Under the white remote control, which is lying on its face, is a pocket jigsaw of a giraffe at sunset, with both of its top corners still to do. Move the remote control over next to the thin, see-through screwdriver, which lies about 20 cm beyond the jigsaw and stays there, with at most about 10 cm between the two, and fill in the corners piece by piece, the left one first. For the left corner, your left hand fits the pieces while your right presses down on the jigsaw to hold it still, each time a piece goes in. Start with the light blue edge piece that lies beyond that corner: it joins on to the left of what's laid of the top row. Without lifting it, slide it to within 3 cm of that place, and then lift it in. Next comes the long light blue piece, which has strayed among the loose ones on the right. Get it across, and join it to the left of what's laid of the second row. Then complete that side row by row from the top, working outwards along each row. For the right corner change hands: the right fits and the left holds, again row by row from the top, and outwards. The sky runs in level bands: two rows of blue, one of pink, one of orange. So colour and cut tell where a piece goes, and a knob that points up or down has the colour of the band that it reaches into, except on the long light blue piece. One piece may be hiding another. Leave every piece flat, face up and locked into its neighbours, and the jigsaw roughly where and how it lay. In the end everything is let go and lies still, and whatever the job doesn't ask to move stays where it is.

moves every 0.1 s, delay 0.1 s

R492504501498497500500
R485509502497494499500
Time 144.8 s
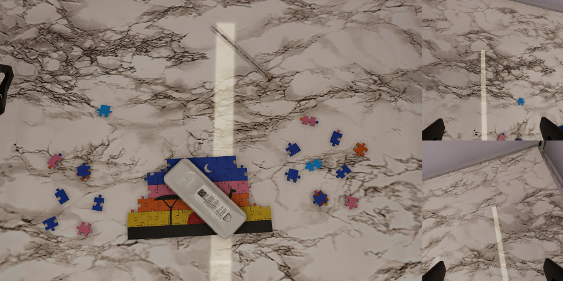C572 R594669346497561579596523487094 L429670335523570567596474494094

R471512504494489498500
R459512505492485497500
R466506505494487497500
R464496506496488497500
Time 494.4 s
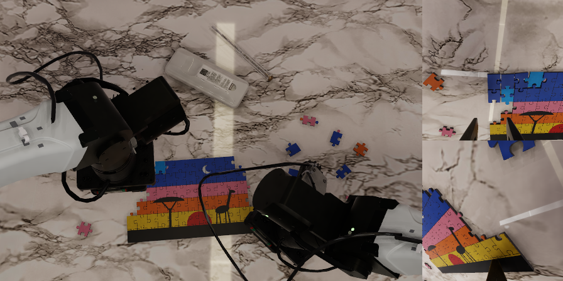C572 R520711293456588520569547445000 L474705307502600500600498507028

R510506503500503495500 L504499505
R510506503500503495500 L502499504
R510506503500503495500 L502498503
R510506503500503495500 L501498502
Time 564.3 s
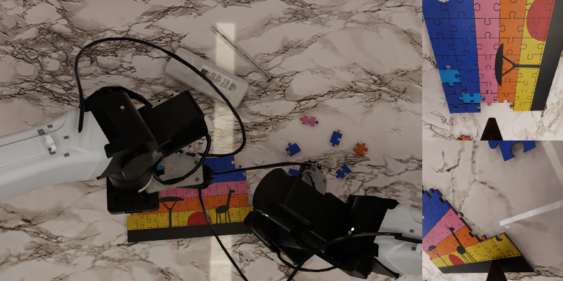C572 R520711293456588520569547445000 L478705303497600498508499400000

R510506502499502495500 L504492504502500496500
R510506502500502495500 L503492503502500497500
R510506502500502495500 L502495502
R510506502499502495500 L501498500
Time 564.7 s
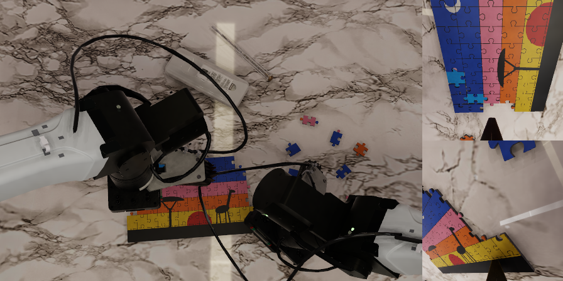C572 R520711293456588520569547445000 L479703303501600500508500400000

R510506502499502495500
R510506502499502495500
R510506502500502495500
R510507502499502495500 L492498502499495500507
R510506502499502495500 L484495505499491500507
R510506502500502495500 L470495507499484500510
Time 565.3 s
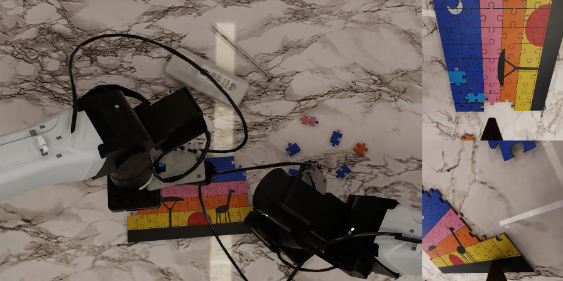C572 R520711293456588520569547445000 L478703303500600500509500400003

R510506502500502495500 L459495511498478500507
R510506502499502495500 L464498509498480500500
R510507502499502495500 L465500509498480499505
R510506502499502495500 L465502508498480499505
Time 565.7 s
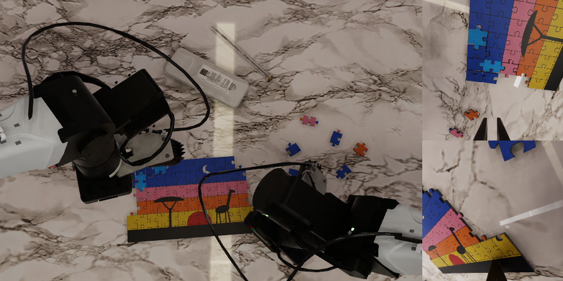C572 R520711293456588520569547445000 L467701307500600500527500404011

R510506502500502495500 L465503506497481499500
R510506502500502495500 L464500512497478498506
R510506502499502495500 L466500513497478498505
R510506502499502495500 L474502509497482498500
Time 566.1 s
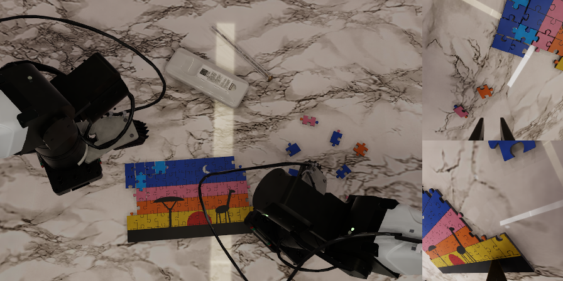C572 R520711293456588520569547445000 L455701311500600499545499411019

R510507502499502495500 L479508509497482498505
R510506502500502495500 L485513508497483498505
R510506502500502495500 L487517508497483498500
R510506502499502495500 L489515508497485498500
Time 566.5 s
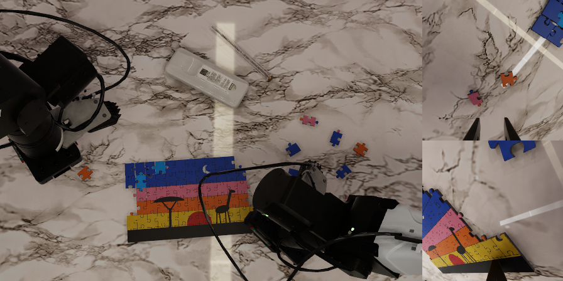C572 R520711293456588520569547445000 L448703314501600498559498419023

R510506502499502495500 L493515505497486498500
R510506502500502495500 L495516503497486498500
R510506502499502495500 L495517502496486498500
R510507502499502495500 L495517501496487498500
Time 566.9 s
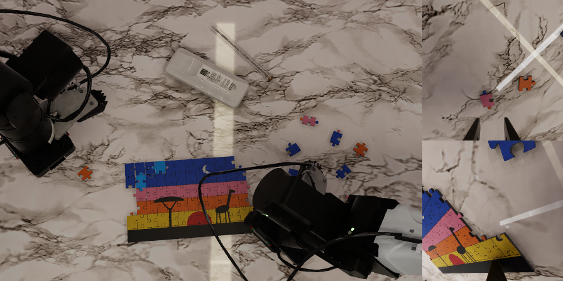C572 R520711293456588520569547445000 L445705316502600499568498426023

R510506502500502495500 L496516502496487498500
R510506502499502495500 L498517500496486499500
R510506502499502495500 L499518498495484499500
R510506502499502495500 L500517497495487499500
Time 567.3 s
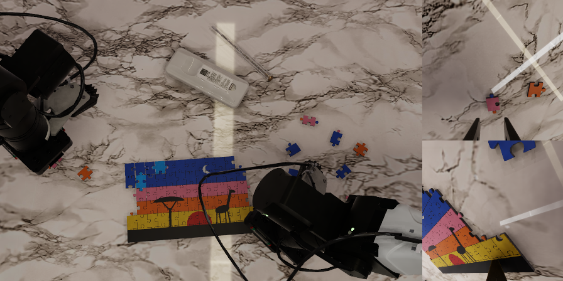C572 R520711293456588520569547445000 L445707317504600500575497434023

R510506502499502495500 L499515496495490499500
R510506502500502495500 L499512497495493500500
R510506502499502495500 L499511497496495500500
R510506502499502495500 L499511497496496500500
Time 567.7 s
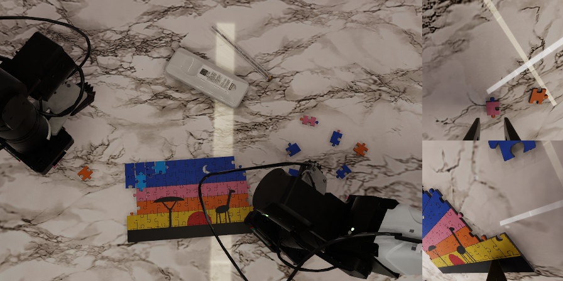C572 R520711293456588520569547445000 L445708317504600500579496438023

R510506502499502495500 L499511497496497500500
R510506502499502495500 L499510497496498500500
R510506502499502495500 L499506497497498500500
R510506502499502495500 L500502498
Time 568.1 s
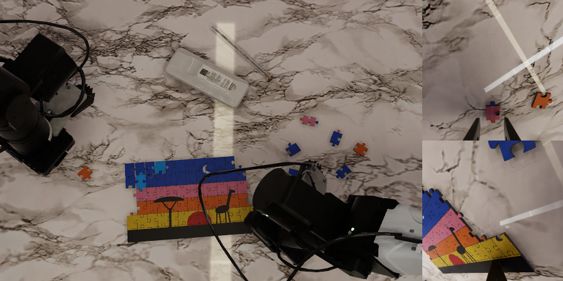C572 R520711293456588520569547445000 L444711317504600497580495441023

R510506502500502495500
R510506502499502495500
R510506502499502495500
R510506502500502495500
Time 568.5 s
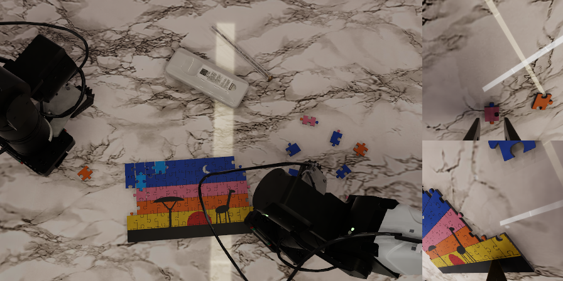C572 R520711293456588520569547445000 L445711316505600496581494441023

R510507502499502495500
R510507502499502495500 L500502501
R510506502499502495500 L501505501
R510506502500502495500 L501506501
R510506502499502495500 L500507501
R510507502499502495500 L500507501
R510506502500502495500 L500506501
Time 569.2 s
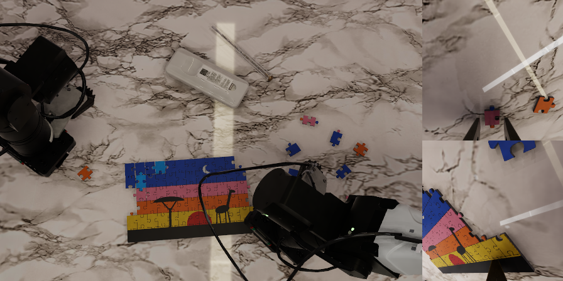C572 R520711293456588520569547445000 L445712316505600496581494441023

R510506502500502495500 L500504501
R510506502499502495500 L500503501
R510506502499502495500 L500502500
R510506502499502495500 L500502500
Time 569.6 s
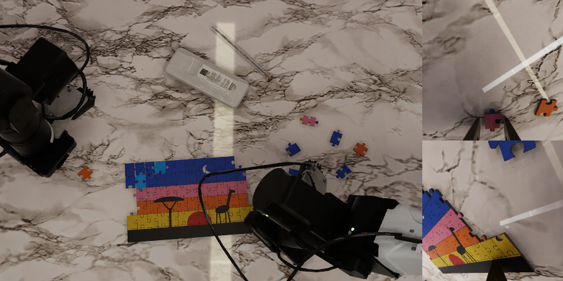C572 R520711293456588520569547445000 L445713317505600496581494441023

R510506502499502495500 L500502500
R510506502499502495500
R510506502500502495500 L500502500
R510506502500502495500
R510506502499502495500
R510506502499502495500
R510506502499502495500
R510507502499502495500
R510506502500502495500
R510506502499502495500 L500500500500500500495
R510506502499502495500 L500499500500500500495
R510506502499502495500 L500499500500500500495
R510506502499502495500 L500499499499500500495
R510507502499502495500 L500496499499500500495
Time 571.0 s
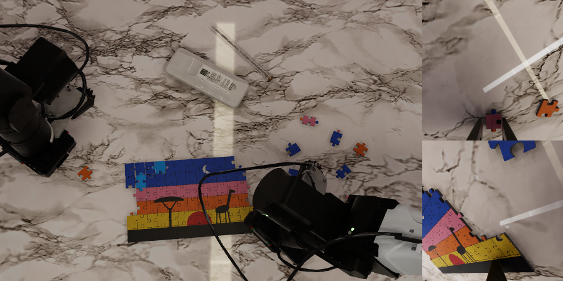C572 R520711293456588520569547445000 L444713317504600497581495442017

R510506502499502495500 L501494499499500500495
R510506502499502495500 L501494498499500500495
R510506502500502495500 L502494499500500500495
R510506502500502495500 L502494500500501499495
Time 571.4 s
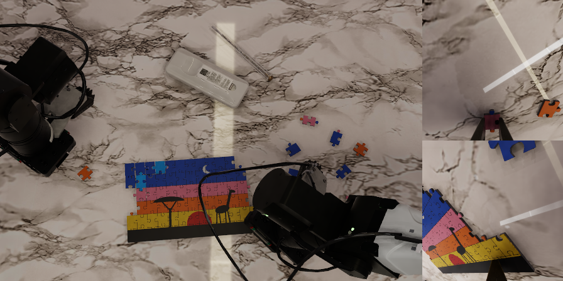C572 R520711293456588520569547445000 L444713317504600497581495442013

R510506502499502495500 L502494500500501499508
R510506502499502495500 L502483500
R510506502499502495500 L502472500
R510506502499502495500 L510463499500496499500
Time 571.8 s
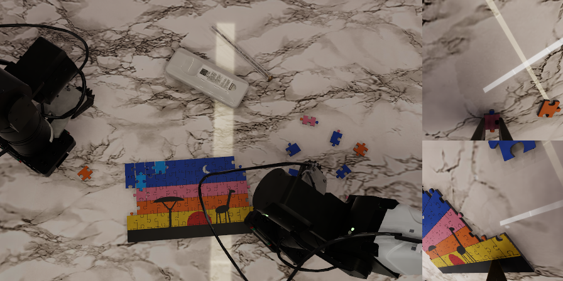C572 R520711293456588520569547445000 L444712316504600496581495442013

R510506502499502495500 L519455500501491499500
R510506502500502495500 L534460499502484498500
R510506502500502495500 L543468493502480498500
R510506502499502495500 L537478491501482499500
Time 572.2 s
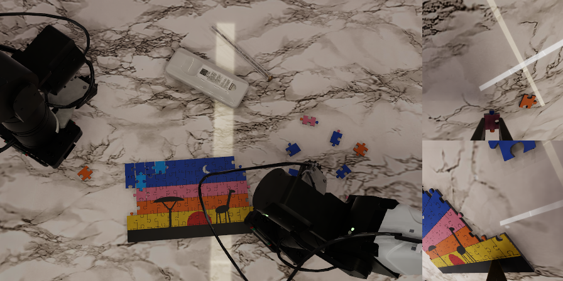C572 R520711293456588520569547445000 L451705317505600497586495450013

R510506502499502495500 L536484487500480499500
R510506502499502495500 L536489486499479500500
R510507502499502495500 L540490484499479500500
R510506502499502495500 L543490480500477500500
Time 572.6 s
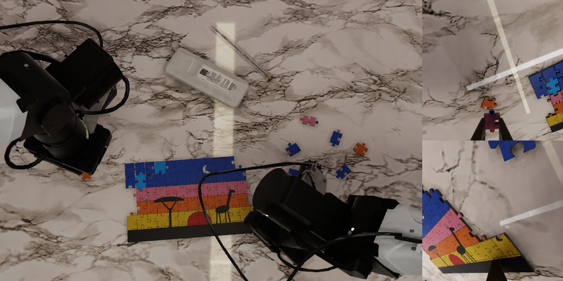C572 R520711293456588520569547445000 L462704312505600497593494464013

R510506502499502495500 L539489479500476499500
R510506502500502495500 L530489482501478499500
R510506502499502495500 L523495486501478499500
R510506502499502495500 L517500491502478499500
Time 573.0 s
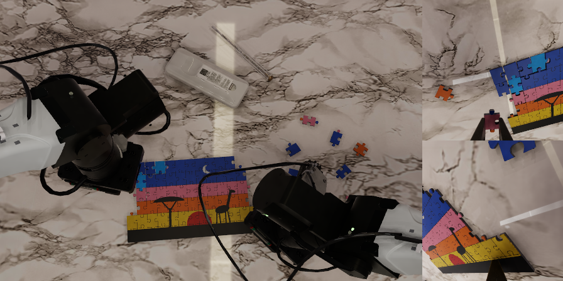C572 R520711293456588520569547445000 L471704305505600497598495482013

R510506502499502495500 L515503494502480499500
R510506502500502495500 L512503495502484499500
R510506502499502495500 L507506497502487500500
R510506502499502495500 L503507499502489500500
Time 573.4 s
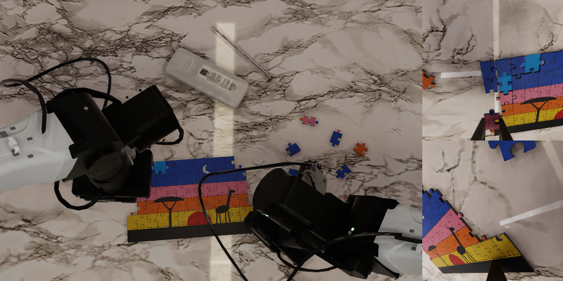C572 R520711293456588520569547445000 L475706303506600498600494499013

R510506502499502495500 L501508500501490501500
R510506502499502495500 L501508501502491501500
R510506502499502495500 L501505501502494501500
R510506502499502495500 L500505501502496501500
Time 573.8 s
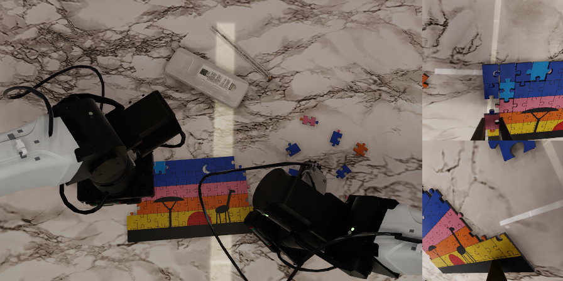C572 R520711293456588520569547445000 L475709303506600498600494508013

R510506502500502495500 L500505501502498501500
R510506502499502495500 L499504501
R510506502499502495500 L499502501
R510506502500502495500
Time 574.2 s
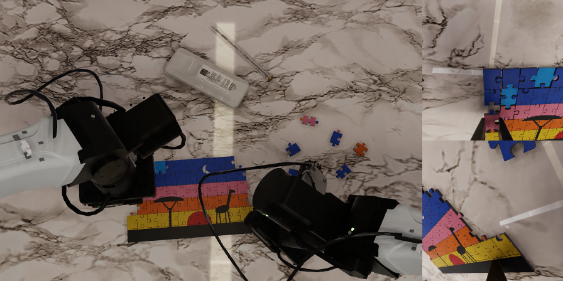C572 R520711293456588520569547445000 L475711303506600498599494509013

R510507502499502495500 L499498501
R510506502499502495500 L499498501
R510506502499502495500 L499498501
R510506502499502495500 L499498501
R510506502499502495500 L499498500
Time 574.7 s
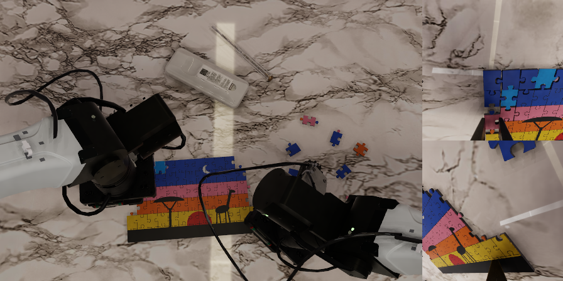C572 R520711293456588520569547445000 L475711304506600498599494510013

R510506502500502495500 L500498500
R510506502499502495500 L500498500
R510506502499502495500 L501498500
R510506502499502495500 L501498501
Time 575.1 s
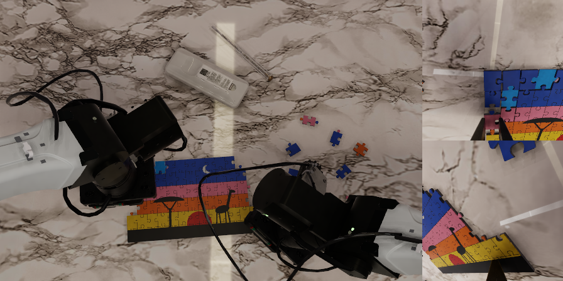C572 R520711293456588520569547445000 L475711304505600499599495509013

R510507502499502495500 L501498501
R510506502499502495500 L501498501
R510506502499502495500 L501498501
R510506502500502495500 L501498500
R510506502499502495500 L501498500
R510506502499502495500 L501498501
R510506502499502495500 L501498500
R510506502499502495500 L501498500
R510507502499502495500 L501498500
R510506502499502495500 L501498500
R510506502499502495500 L501498500
R510506502499502495500 L501498501
R510506502499502495500 L501500500501501499500
R510506502499502495500 L502502500501502499500
R510506502499502495500 L501503500
R510506502499502495500 L500504499
R510507502499502495500 L499505499
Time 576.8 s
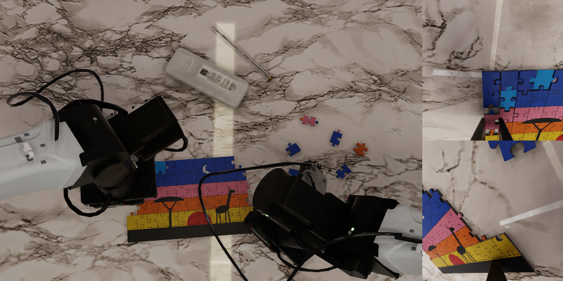C572 R520711293456588520569547445000 L475711304506600500599494509013

R510506502500502495500 L498506498
R510506502500502495500 L497506498
R510506502499502495500 L496507497
R510507502499502495500 L496506497
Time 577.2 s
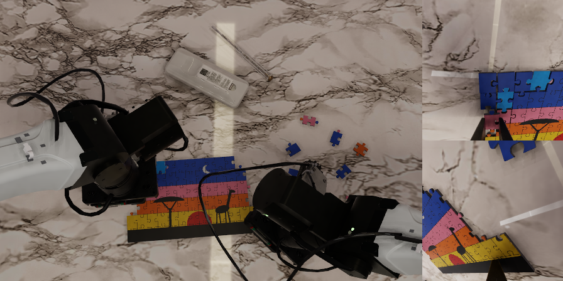C572 R520711293456588520569547445000 L476711304507600501599493509013

R510506502499502495500 L496506497
R510506502499502495500 L496505497
R510506502499502495500 L496505497
R510506502499502495500 L497505498
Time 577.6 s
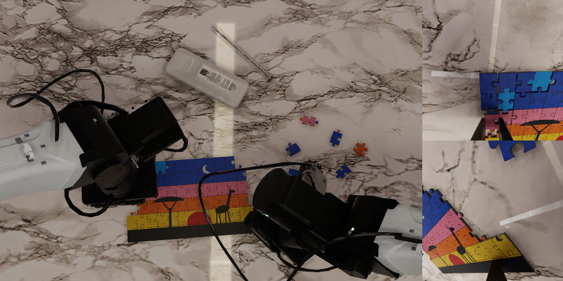C572 R520711293456588520569547445000 L475711304506600500599494509013

R510506502499502495500 L498503499
R510507502499502495500 L499502500
R510506502499502495500
R510506502499502495500
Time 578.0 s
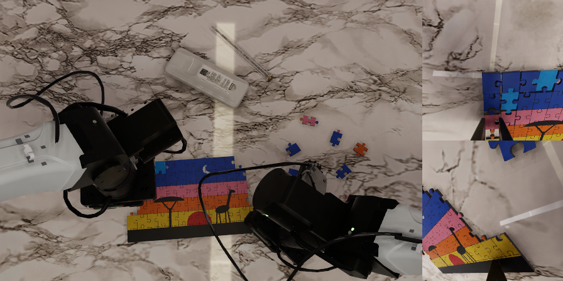C572 R520711293456588520569547445000 L475712304506600500600494508013

R510506502500502495500
R510506502499502495500
R510506502499502495500
R510507502499502495500
R510506502499502495500
R510506502499502495500 L500502500
R510506502499502495500 L499503500
R510506502499502495500 L499503500
R510506502500502495500 L499503500
R510506502499502495500 L500502500
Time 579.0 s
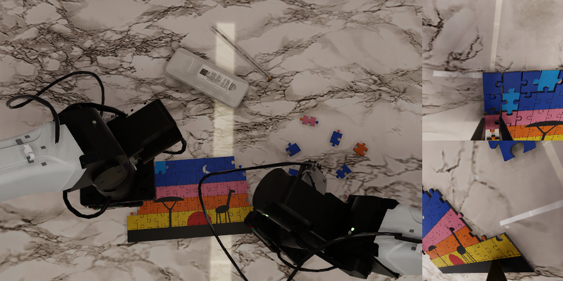C572 R520711293456588520569547445000 L475712303506600500600494508013

R510506502499502495500
R510506502499502495500
R510507502499502495500
R510506502499502495500
R510506502500502495500
R510506502499502495500
R510506502499502495500
R510506502499502495500
R510506502499502495500
R511507502499502495500
R510506502500502495500
R510506502499502495500
R510506502499502495500 L500498500499500500514
R510506502499502495500 L500496500499500500509
R510506502499502495500 L500496500500500500506
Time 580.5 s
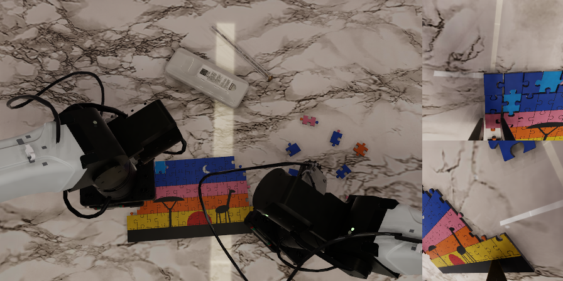C572 R520711293456588520569547445000 L474712303504600500600496508024

R510506502499502495500 L504496501
R510506502499502495500 L504485501
R510506502499502495500 L504474501
R510506502499502495500 L505465501
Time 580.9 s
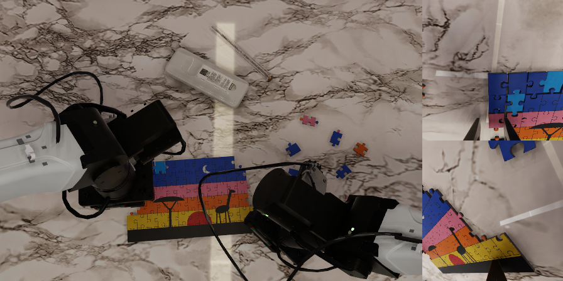C572 R520711293456588520569547445000 L474712303504600500600496508023

R510506502499502495500 L505458501
R510506502499502495500 L504460501500500497500
R510506502499502495500 L502464499500500497500
R510506502499502495500 L502473499501500496500
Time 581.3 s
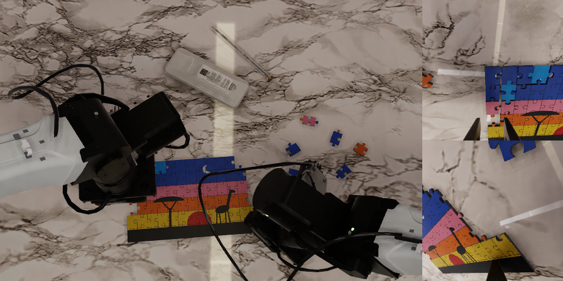C572 R520711293456588520569547445000 L475707304502600499600498508023

R510506502499502495500 L502481500501500496500
R510506502499502495500 L504485500501500495500
R510506502499502495500 L504488501501500496500
R510506502499502495500 L504491501501500495500
R510506502499502495500 L504494501501500495500
R510506502499502495500 L504494501501500496500
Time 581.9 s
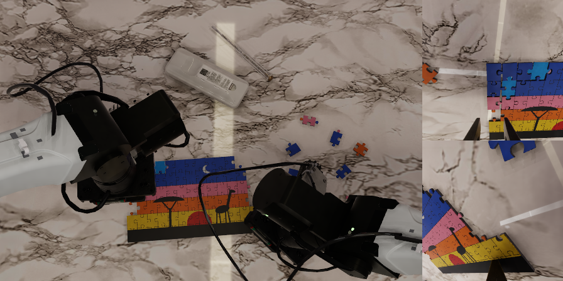C572 R520711293456588520569547445000 L475706304503600499600497508023

R510506502499502495500 L503493500501500496500
R510506502499502495500 L502492500501500496500
R510506502499502495500 L502492499501500497500
R510506502499502495500 L501492499500500497500
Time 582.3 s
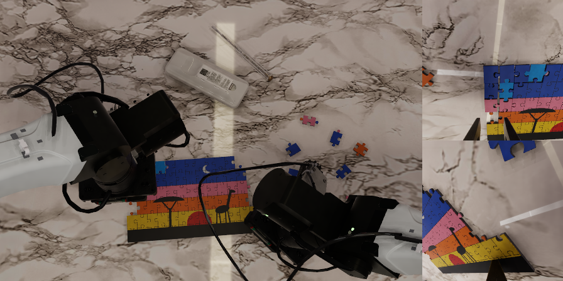C572 R520711293456588520569547445000 L475707304503600500600497508023

R510506502499502495500 L502491499500500497500
R510506502499502495500 L502491499500500497500
R510506502499502495500 L502491499500500497500
R510506502499502495500 L501492499
R510506502499502495500 L500495499
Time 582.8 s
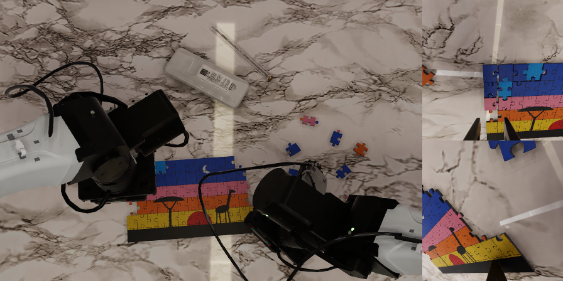C572 R520711293456588520569547445000 L475705304505600501600495508023

R510506502499502495500
R510506502499502495500 L499502499
R510506502499502495500 L498502499
R510506502499502495500 L498502500
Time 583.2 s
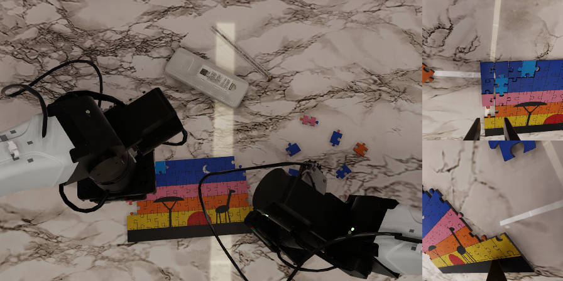C572 R520711293456588520569547445000 L476704304507600501599493508023

R510506502499502495500 L498502500
R510506502499502495500 L499502499
R510506502499502495500 L499502499
R510506502499502495500 L499502499
R510506502499502495500 L498502500
R510506502499502495500 L499502500
R510506502499502495500 L505492502500501501495
R510506502499502495500 L511483505500501502495
R510506502499502495500 L513490505500500503495
R510506502499502495500 L514499506501500502495
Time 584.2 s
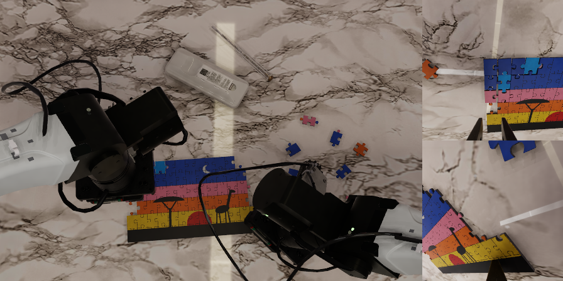C572 R520711293456588520569547445000 L477701305505600500600495508018

R510506502499502495500 L508511500500500503495
R510506502499502495500 L505515498500500503495
R510506502499502495500 L506513500501500503495
R510506502499502495500 L506512501501500502495
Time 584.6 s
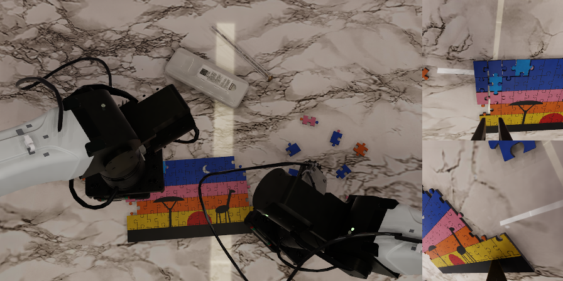C572 R520711293456588520569547445000 L478704304503600498600497506010

R510506502499502495500 L506513502502499502495
R510506502499502495500 L506510503502499501495
R510507502499502495500 L506510504503499501500
R510506502499502495500 L505511504503499502500
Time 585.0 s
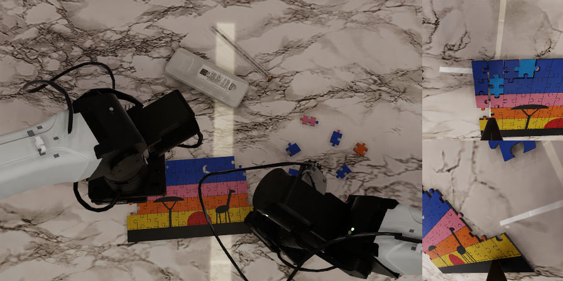C572 R520711293456588520569547445000 L478706303501600497600499506000

R510506502499502495500 L505510504503499502500
R510506502499502495500 L505509504503499501500
R510506502499502495500 L505506505503499500500
R510506502499502495500 L505504506503499500500
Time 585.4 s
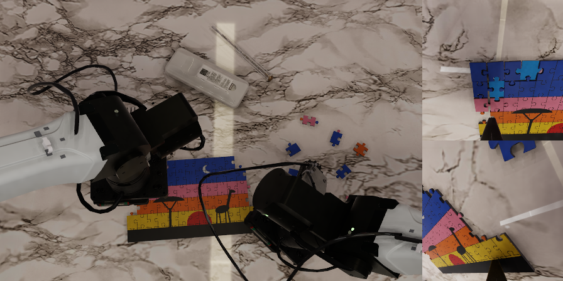C572 R520711293456588520569547445000 L478708303500600497600500506000

R510506502499502495500 L504504505503499500500
R510506502499502495500 L504504505503499501500
R510506502499502495500 L504504505503499501500
R510506502499502495500 L503502503
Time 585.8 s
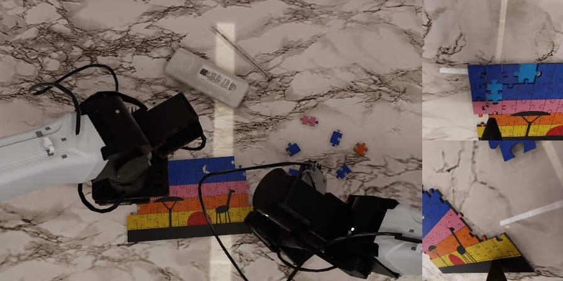C572 R520711293456588520569547445000 L478709304499600498600501506000

R510506502499502495500 L503499503
R510506502499502495500 L503497503
R510506502499502495500 L503496502
R510506502499502495500 L503497502
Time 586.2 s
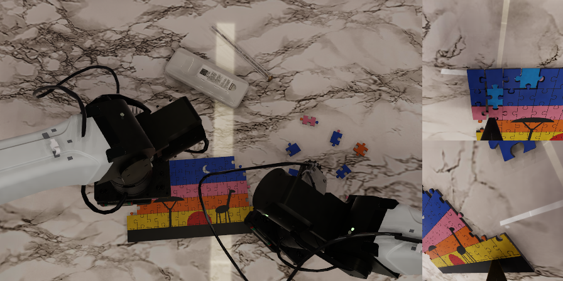C572 R520711293456588520569547445000 L478710304498600499600502507000

R510506502499502495500 L502497501
R510506502499502495500 L503497501
R510506502499502495500 L502497501
R510506502499502495500 L502497501
R510506502499502495500
R510506502499502495500
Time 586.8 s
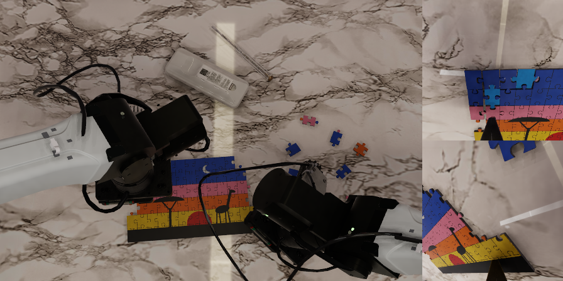C572 R520711293456588520569547445000 L479709304499600500600501507000

R510506502499502495500
R510506502499502495500
R510506502499502495500 L499502499
R510506502499502495500 L499504500
R510506502499502495500 L499506500
R510506502499502495500 L499508500
R510506502499502495500 L499509499
R510506502499502495500 L498510498
R510506502499502495500 L496510498
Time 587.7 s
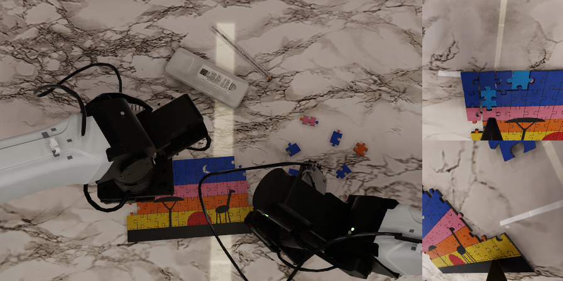C572 R520711293456588520569547445000 L480709305501600501600499507000

R510506502499502495500 L495511497
R510506502499502495500 L495511497
R510506502499502495500 L494511496
R510506502499502495500 L494511496
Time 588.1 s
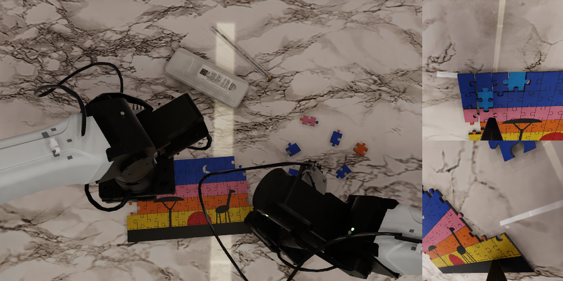C572 R520711293456588520569547445000 L481709305502600501600498507000

R510506502499502495500 L493511496498500502500
R510506502499502495500 L493510496498500502500
R510506502499502495500 L494508496
R510506502499502495500 L497504498
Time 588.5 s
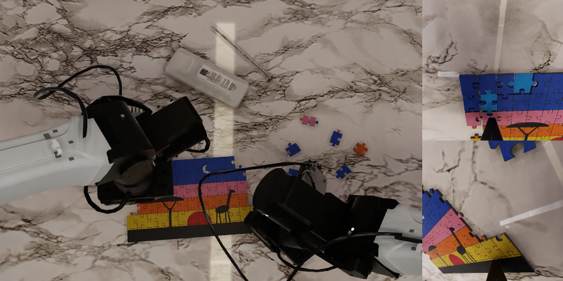C572 R520711293456588520569547445000 L479712304500600500600500507000

R510506502499502495500
R510506502499502495500
R510506502499502495500
R510506502499502495500
R510506502499502495500
R510507502499502495500
R510506502499502495500 L500499501
R510506502499502495500 L500499501
R510506502499502495500 L500496501
R510506502499502495500 L500493500
R510506502499502495500 L500494500
R510507502499502495500 L500494500
R510506502499502495500 L500483500
R510506502499502495500 L500472500
R510506502499502495500 L500463500
